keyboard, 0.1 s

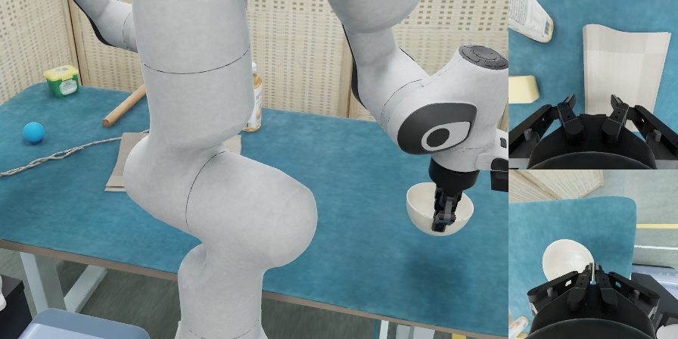R 322 605 773, 4 98 17, -25 18 -95, 5. L -177 661 1236, 0 100 0, -5 0 -100, 72. Camera 739, 0 54 84, 100 0 0

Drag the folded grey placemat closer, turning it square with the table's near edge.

R> x5
